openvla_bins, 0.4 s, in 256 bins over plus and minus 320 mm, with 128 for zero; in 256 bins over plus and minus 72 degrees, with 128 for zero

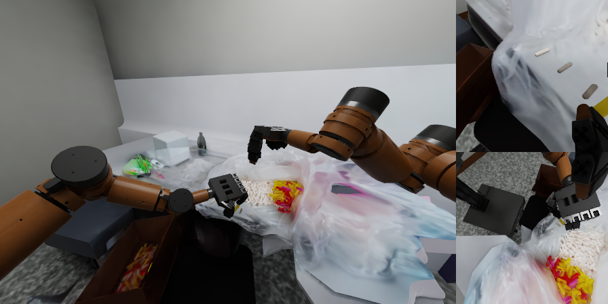R 110 27 626, -32 90 31, -39 17 -90, 73, tips -94 -69 153, -121 -146 155, -95 -163 153, -37 -90 42, -19 -109 34. L 31 274 789, -4 82 57, 42 -50 76, 49, tips -95 73 150, -104 126 153, -77 141 150, -37 90 42, -19 109 34. Base. Camera 570, 0 -93 -38

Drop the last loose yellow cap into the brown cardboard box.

128 128 128 128 128 128 123 128 128 128 128 128 128 128 128 128 128 128 128 128 128 128 128 124 126 129 128 129 52 128 129 127 128 127 125 133 120 125 128 128 128 128 128 128 128 128 128
